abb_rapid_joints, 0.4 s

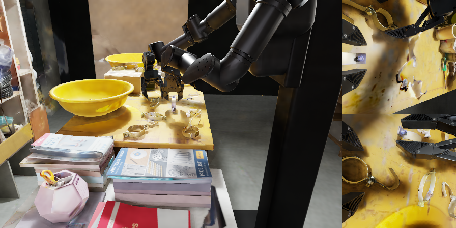R joints -51 -39 66 -30 -15 -38 83, 413 -289 25, -23 58 -78, 96 27 -8, 76. L joints -36 10 -69 -96 9 50 -33, 314 -224 56, -2 -69 -72, -100 1 2, 45. Camera 291 1002 459, 3 -93 -37, -100 -3 1
T_ROB_R: MoveAbsJ [-51.1,-38.9,65.9,-30.0,-14.9,-38.0,82.5], vmax, fine, tool0;
T_ROB_R: g_MoveTo 75.9;
T_ROB_L: MoveAbsJ [-35.8,9.7,-68.8,-96.1,9.3,50.1,-32.9], vmax, fine, tool0;
T_ROB_L: g_MoveTo 45.0;

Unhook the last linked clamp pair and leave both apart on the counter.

T_ROB_R: MoveAbsJ [-51.1,-40.3,65.9,-32.8,-14.8,-36.1,82.8], vmax, fine, tool0;
T_ROB_L: MoveAbsJ [-35.9,11.0,-68.5,-98.4,9.7,50.7,-33.3], vmax, fine, tool0;
T_ROB_L: g_MoveTo 45.7;
